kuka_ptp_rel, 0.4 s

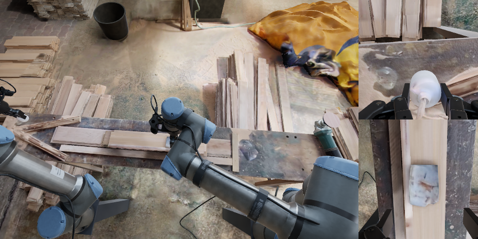R joints -27 -110 -84 -76 90 -28, 405 15 202, 0 0 -100, 100 1 0, 87. L joints -35 -121 -87 -62 90 57, 492 942 80, 0 -1 -100, -6 -100 1, 41. Camera 154 -26 1013, 38 3 -92, 7 -100 0

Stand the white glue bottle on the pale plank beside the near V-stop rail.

L: PTP_REL {A1 -8.13, A2 14.43, A3 -21.26, A4 7.01, A5 0.19, A6 2.78}
L: GRIP(1.7)
